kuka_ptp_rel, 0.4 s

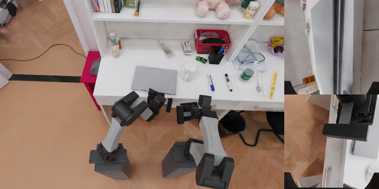R joints -13 52 30 -38 -26 -104, 240 -242 84, 53 33 -78, 82 4 57, 46. L joints -49 121 48 42 -34 73, 390 -22 35, 89 -17 -42, -41 10 -91, 46. Camera -170 47 959, 51 -2 -86, -3 -100 0

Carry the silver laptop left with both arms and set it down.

R: PTP_REL {A1 0.02, A2 -0.06, A3 -0.14, A4 0.02, A5 -0.02, A6 -0.07}
R: GRIP(46.1)
L: PTP_REL {A1 0.30, A2 2.61, A3 0.47, A4 2.26, A5 0.25, A6 0.19}
L: GRIP(45.8)
